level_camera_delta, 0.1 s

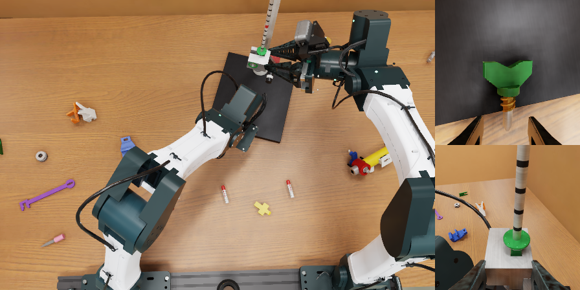R 111 646 399, -94 23 25, 25 -2 97, 35. L 55 885 339, 19 91 36, 88 1 -48, 35. Camera 928, 0 95 32, 100 0 0

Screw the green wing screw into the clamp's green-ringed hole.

R496500496499497501465 L503501502500500499499
